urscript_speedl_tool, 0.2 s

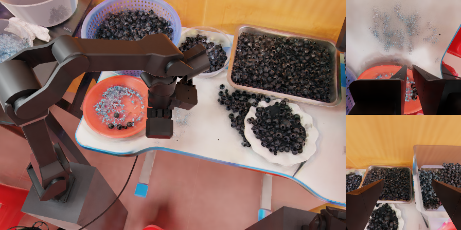R 397 414 400, 18 61 77, 98 -2 -21, 86. L -38 664 367, -10 99 6, 0 6 -100, 7. Camera 712, 0 88 48, 100 0 0

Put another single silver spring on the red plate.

speedl(in_tool([0.000, 0.000, 0.000, 0.00, 0.00, 0.00]), a=5) # right
rq_move(0) # right
speedl(in_tool([0.000, -0.003, 0.000, 0.01, 0.00, -0.03]), a=5) # left
rq_move(255) # left
